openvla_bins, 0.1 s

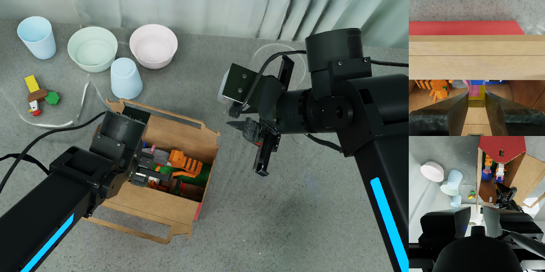R 49 -28 584, -64 2 77, -29 92 -27, 20. L -137 51 738, 6 -1 100, -96 -28 5, 20. Camera 853, 8 -40 -91

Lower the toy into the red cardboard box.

128 128 128 128 128 128 62 128 129 129 128 128 128 22
